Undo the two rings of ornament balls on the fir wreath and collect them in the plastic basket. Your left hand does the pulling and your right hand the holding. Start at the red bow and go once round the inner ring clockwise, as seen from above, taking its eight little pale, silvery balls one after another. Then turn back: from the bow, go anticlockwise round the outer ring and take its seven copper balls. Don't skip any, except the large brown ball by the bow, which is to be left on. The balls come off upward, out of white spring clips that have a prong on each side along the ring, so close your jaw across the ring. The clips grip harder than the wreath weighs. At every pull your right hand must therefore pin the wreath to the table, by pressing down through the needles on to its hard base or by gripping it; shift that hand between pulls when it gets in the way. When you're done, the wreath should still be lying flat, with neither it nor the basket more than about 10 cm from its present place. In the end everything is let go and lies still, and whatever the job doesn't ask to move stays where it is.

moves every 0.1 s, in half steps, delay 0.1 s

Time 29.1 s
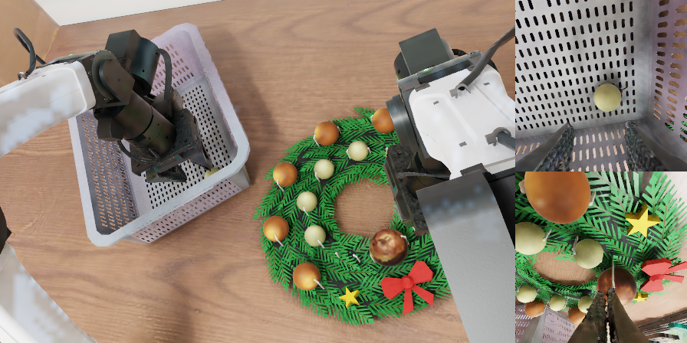C552 R481656325463593503516510402000 L407658362507600503598493519039

L526426490505490503500
L539426483505490503500
L544434477503488505500
R504512491497502497500 L550448470503486505500
R508524484494502491500 L556458466503486505500
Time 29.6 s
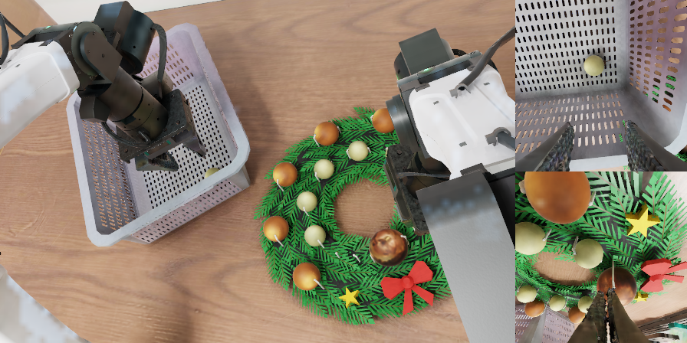C552 R481656325463593503516510402000 L414643357504600503597495524039

R508538480492502492500 L560470459503484505500
R508554480492500494500 L564478458503484505500
R505564478491502496500 L565492454501482506505
R505570476489502496500 L565500452501482506505
R506568472486502495500 L563512452501480506500
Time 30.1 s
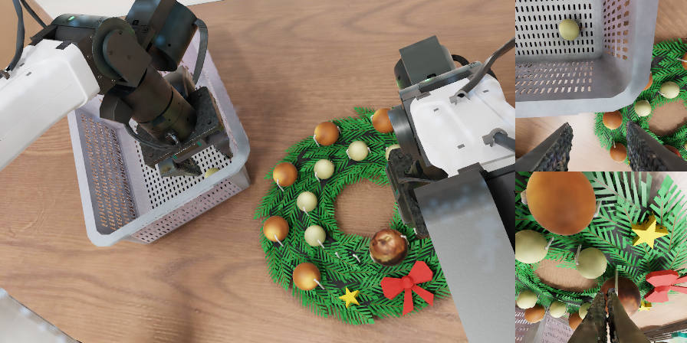C552 R482659325465593506516512402000 L426638349501600505596498529042

R506564472486502495500 L558520449499480506500
R506556472487502497500 L553534446498480509500
R507554470487502497500 L551544445498480509500
R509550467487502497500 L549558445496480509500
R509548467487502497500 L545568448495480512500
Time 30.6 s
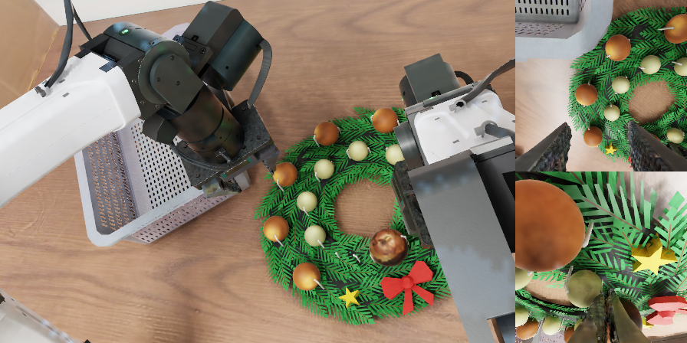C552 R482665325465594505516512402000 L441639340499600508593498536044

R509544469487502497500 L539582450493480514500
R512544471487502497500 L534596453493482516500
R510540473487502497500 L519600460493484516500
R510536473489502496500 L507596468493486514500
R508534473489502496500 L496586474493488514500
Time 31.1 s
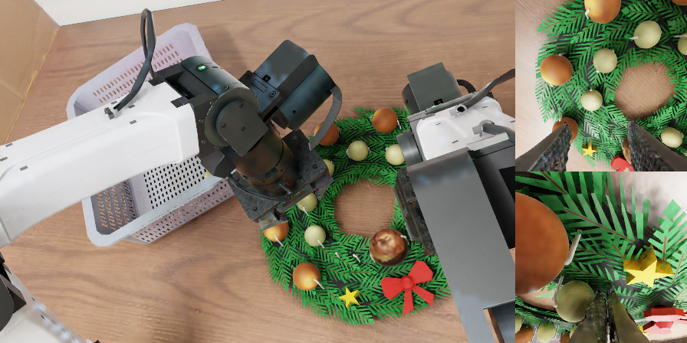C552 R482667324465594504516511402000 L452651333497600508589499545044

R509532475489502496500 L487578478493494514500
R509530475489502498500 L484572483493496512500
R509530477489502498500 L480566484493500512500
R508526480491502498500 L480562484493500512500
R505520485493500497500 L479554482493500512500
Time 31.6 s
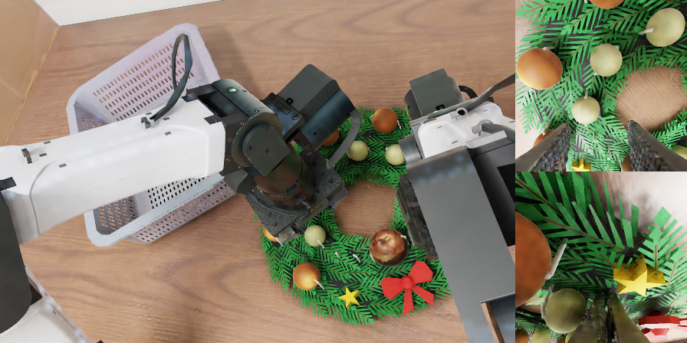C552 R483669322466594503516509402000 L453658332497600508588499548044

R505520485493500497500 L478552485493500512500
R505520485493500497500 L478554485493502512500
R505520485493500497500 L478556485493502512500
R507520484493502497500 L475556483493502512500
R507520484493502497500 L478548485493502512500
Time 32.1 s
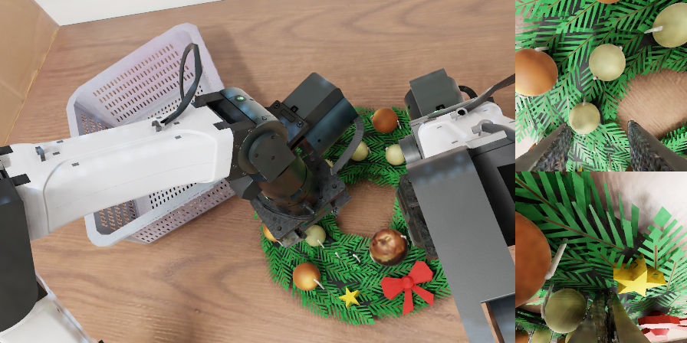C552 R483669322466594503516509402000 L453661332497600508588499548044

R507520484493500497500 L478542485493502512500
R505520485493500497500 L478540485493502512500
R505520485493500497500 L478538485495502512500
R507520484493500497500 L478538485495502512500
R507520484493502497500 L478538485493502512500
R507520484493502497500 L483530488494502510500
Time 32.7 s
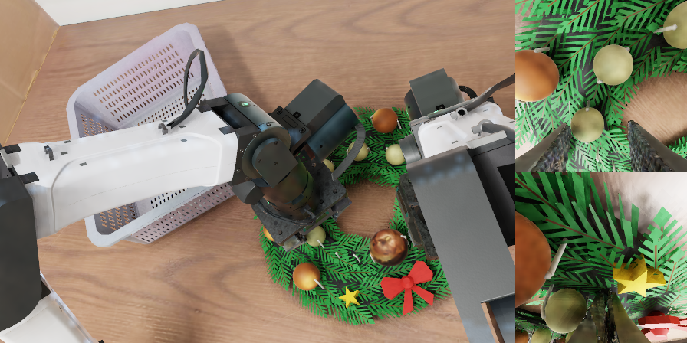C552 R483669322466594503516509402000 L451664332495600507588501548044

R505520485493500497500 L492518492497502505500
R505520485493500497500 L497506497
R505520485493500497500
R507520484493502497500
R507520484493502497500
R507520484493500497500
R507522484493500497500 L501504498500500500495
R508524482493500497500 L503506495500500500495
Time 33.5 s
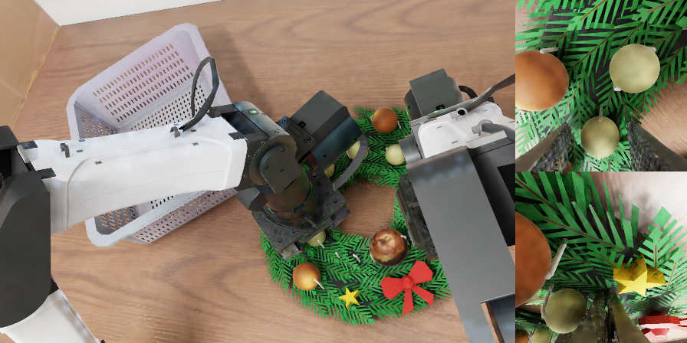C552 R483669322466594503516509402000 L450667330492599506588505548043

R508526482493500497500 L503506495500500500490
R508528480493500497500 L501502498500500500490
R510528481493500497500 L500500500500498500490
R510528481493500496500 L500500500500498500490
R510526481492500494500 L503492503500498500490
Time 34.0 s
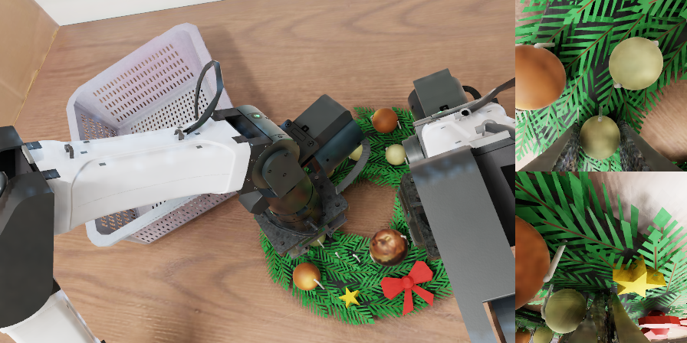C552 R483669322464593503515510402000 L450667330491599506588505547028

R510526481492500494500 L505484505500498500490
R510528481492500494500 L506468507500498500495
R510526481492500494500 L508456508502498500495
R510526481492500494500 L511456510503498497495
R510528481492500494500 L519454512504498491505
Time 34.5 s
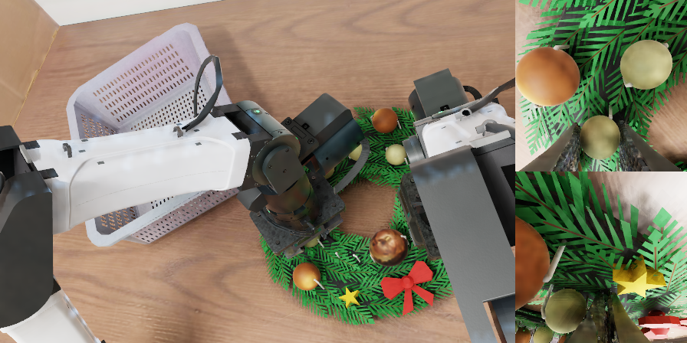C552 R483669322464593503515510402000 L448666329487599504588509547028

R510526481492500494500 L521450509504498489500
R510528481492500494500 L521448511504498489500
R510528481492500494500 L521446511505498488500
R510526481492500494500 L523444511507498486500
R510526481492500494500 L521444511507498486500
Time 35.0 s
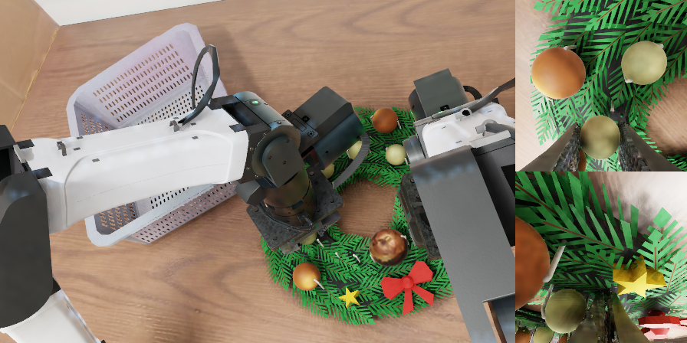C552 R483669322464593503515510402000 L448663329486599503588511547028

R510528481492500494500 L521442511507498486500
R510526481492500494500 L521448511505498486500
R510526481492500494500 L521454511505498486500
R510526481492500494500 L521460509505498486500
R510528481492500494500 L519462510505498488500
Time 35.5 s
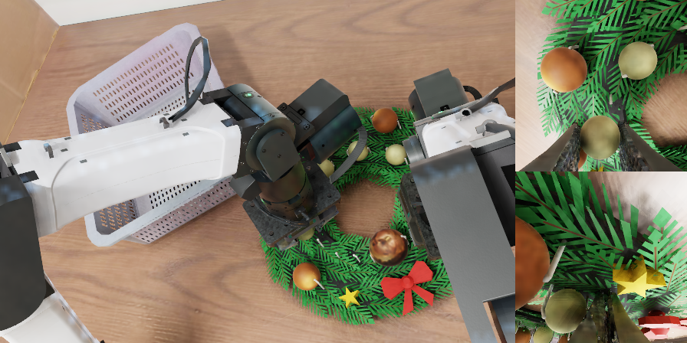C552 R483669322464593503515510402000 L448660329486599504588511547028

R510528481492500494500 L519462510505498488500
R510526481492500494500 L518468508505498488500
R510528481492500494500 L511482502502498491500
R510526481492500494500 L504494499
R510526481492500494500
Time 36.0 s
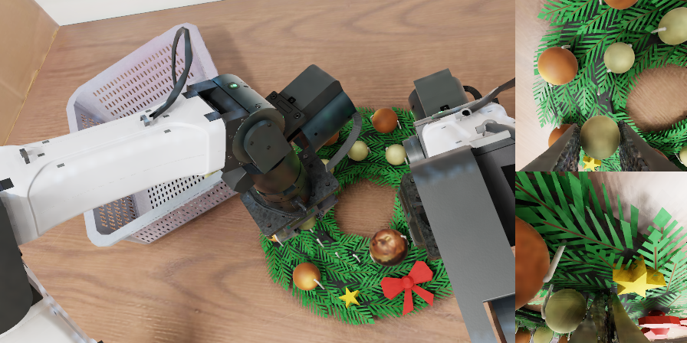C552 R483669322464593503515510402000 L451655330492599506588504547028

R510528481492500494500
R510526481492500494500
R510528481492500494500
R510528481492500494500
R510528481492500494500
R510526481492500494500 L485488508
R510528481492500494500 L473476515500502500500
R510528481492500494500 L458460524
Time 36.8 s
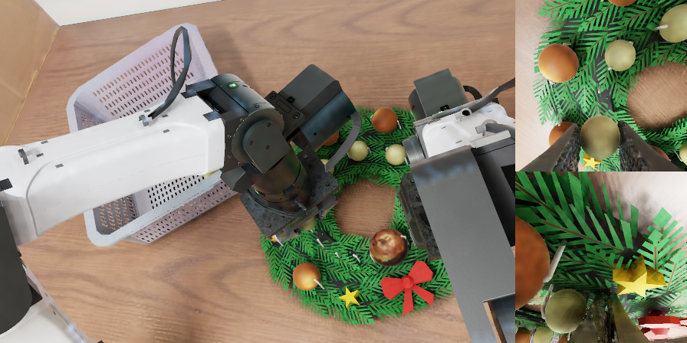C552 R483669322464593503515510402000 L449654330491599505587505548028

R510526481492500494500 L451452534500508500500
R510526481492500494500 L445454538500510500500
R510526481492500494500 L443458538500512500500
R510526481492500494500 L439464537500514500500
R510528481492500494500 L439466537500516498500
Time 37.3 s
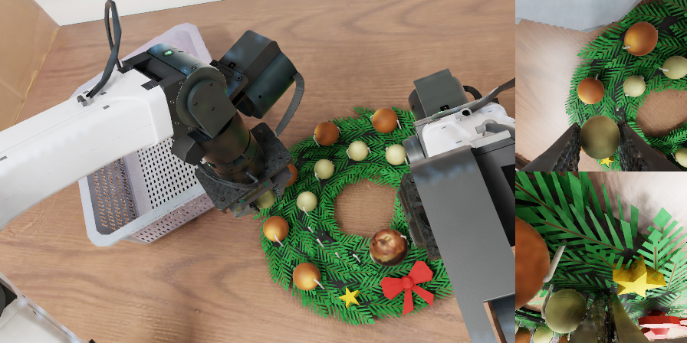C552 R483669322464593503515510402000 L439646337491600505587505549028

R510526481492500494500 L437470538500516498500
R510526481492500494500 L435474538500516500500
R510526481492500494500 L433480538498516500500
R510526481492500494500 L433484538498516500500
R510528481492500494500 L431492539498518500500
